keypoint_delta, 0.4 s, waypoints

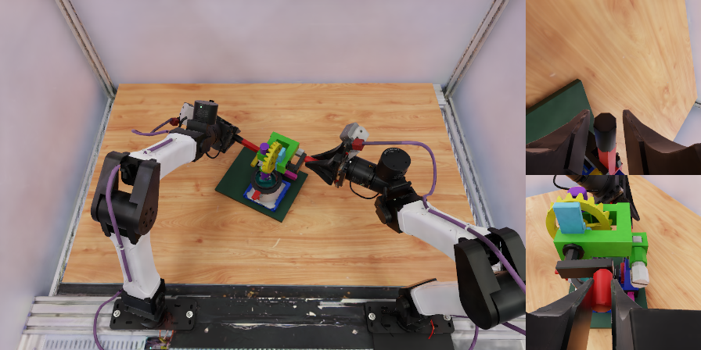R 104 741 487, -87 2 49, 49 1 87, 17. L -104 856 656, 17 68 71, 49 -69 54, 32. Camera 954, -2 86 52, 100 2 0

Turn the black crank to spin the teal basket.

R500515499508492513494490488 L500500500502497503498503498
